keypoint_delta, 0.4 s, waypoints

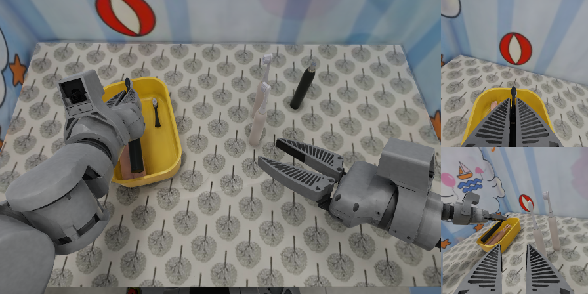R 97 433 178, -77 34 55, 64 32 70, 50. L -190 485 331, -7 59 80, 97 -15 20, 9. Base. Camera 580, 1 91 40, 100 -1 0

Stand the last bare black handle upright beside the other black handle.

R430488525478454412433490431 L501438432545429527562426543 B500500500
